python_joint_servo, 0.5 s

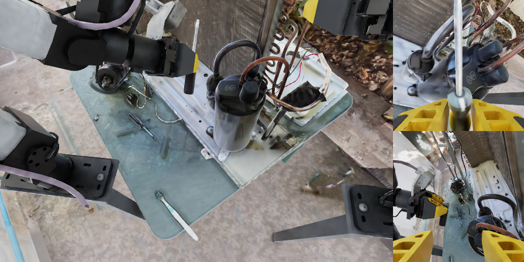R joints 30 45 31 -13 -22 22, 216 -109 501, 52 74 -42, 56 -67 -49, 42. L joints -31 79 22 14 26 -23, 239 87 356, 35 -71 -61, -45 -70 55, 18. Camera -89 7 722, 44 12 -89, 13 -99 -7
right.servo_j([0.522, 0.783, 0.537, -0.230, -0.389, 0.381])
right.gripper.move(0.042)
left.servo_j([-0.535, 1.371, 0.390, 0.237, 0.449, -0.402])
left.gripper.move(0.018)

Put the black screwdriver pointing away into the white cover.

right.servo_j([0.674, 0.819, 0.367, 0.127, -0.351, 0.500])
left.servo_j([-0.644, 1.245, 0.378, 0.408, 0.450, -0.593])
left.gripper.move(0.000)
